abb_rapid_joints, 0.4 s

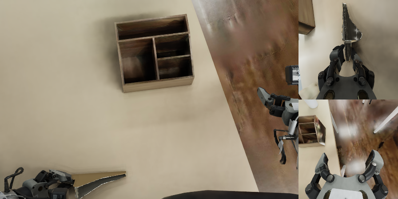R joints -90 -79 93 -126 -77 -2 64, 454 -244 198, 80 11 -59, 14 -99 0, 121. L joints 26 -10 40 -106 87 18 16, 213 274 23, 42 -62 -66, -86 -5 -50, 18. Camera 185 53 1017, 26 2 -97, 7 -100 0
T_ROB_R: MoveAbsJ [-89.6,-78.7,92.6,-126.5,-76.9,-2.1,63.8], vmax, fine, tool0;
T_ROB_R: g_MoveTo 120.6;
T_ROB_L: MoveAbsJ [25.9,-10.1,39.8,-105.6,87.2,17.7,16.1], vmax, fine, tool0;
T_ROB_L: g_MoveTo 17.7;

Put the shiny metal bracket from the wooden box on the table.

T_ROB_L: MoveAbsJ [26.8,-12.2,40.0,-103.8,86.2,19.0,16.4], vmax, fine, tool0;
T_ROB_L: g_MoveTo 0.0;
